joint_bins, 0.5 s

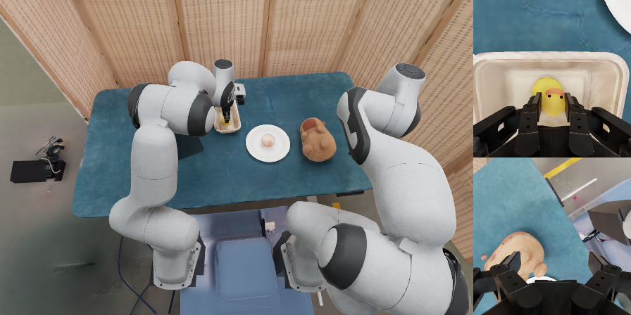R joints -15 -42 -9 -153 -6 111 51, 300 -386 307, 0 0 -100, -90 43 0, 85. L joints -16 32 0 -111 0 143 19, 598 77 50, 0 0 -100, -98 -17 0, 29. Camera -193 20 1086, 48 0 -88, 2 -100 1

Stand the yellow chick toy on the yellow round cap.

128 128 128 128 128 128 128 255 128 128 128 128 128 128 128 1
